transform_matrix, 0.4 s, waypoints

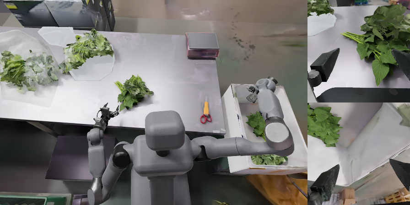R 395 -716 207, 32 -39 -87, 79 61 2, 87. L 416 336 132, 92 -25 -30, -27 -96 -2, 88. Camera -182 50 1251, 47 -2 -88, -5 -100 -1
right matrix: -0.522 0.791 0.320 0.395 0.690 0.612 -0.386 -0.716 -0.501 0.020 -0.865 0.207; gripper: 0.087
left matrix: 0.281 -0.267 0.922 0.416 -0.094 -0.963 -0.251 0.336 0.955 -0.016 -0.296 0.132; gripper: 0.088

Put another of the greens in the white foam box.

right matrix: -0.793 0.440 0.422 0.430 0.410 0.897 -0.164 -0.559 -0.451 0.044 -0.892 0.203; gripper: 0.088
left matrix: 0.281 -0.267 0.922 0.416 -0.094 -0.963 -0.251 0.335 0.955 -0.016 -0.296 0.132
